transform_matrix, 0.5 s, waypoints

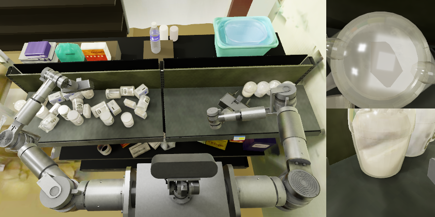R 543 -423 49, 69 -69 -24, -70 -71 0, 80. L 608 525 75, 45 7 -89, 17 -99 0, 72. Camera -47 39 1086, 45 1 -89, -2 -100 -2
right matrix: 0.170 -0.704 0.689 0.543 -0.162 -0.710 -0.686 -0.423 0.972 0.005 -0.235 0.049; gripper: 0.080
left matrix: 0.878 0.170 0.447 0.608 0.153 -0.985 0.074 0.525 0.453 0.003 -0.891 0.075; gripper: 0.072

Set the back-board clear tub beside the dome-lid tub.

right matrix: 0.220 -0.495 0.840 0.528 -0.123 -0.869 -0.480 -0.326 0.968 0.002 -0.252 0.064
left matrix: 0.879 0.171 0.446 0.606 0.153 -0.985 0.075 0.521 0.452 0.002 -0.892 0.141; gripper: 0.067
